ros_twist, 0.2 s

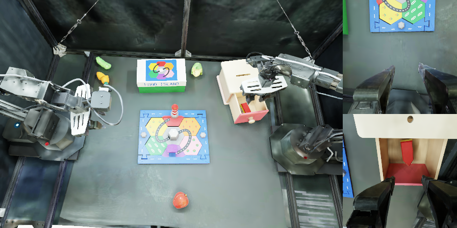R 142 -279 135, -1 2 -100, 22 -97 -2, 40. L 0 249 210, 8 -41 -91, -99 -10 -4, 36. Camera -271 19 890, 41 1 -91, 5 -100 1

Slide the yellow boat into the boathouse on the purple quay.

right_twist: {linear: {x: 0.005, y: -0.006, z: -0.064}, angular: {x: -0.02, y: -0.01, z: -0.08}}
right_gripper: {position: 0.041}
left_twist: {linear: {x: 0.000, y: 0.000, z: 0.000}, angular: {x: 0.00, y: 0.00, z: 0.00}}
left_gripper: {position: 0.037}
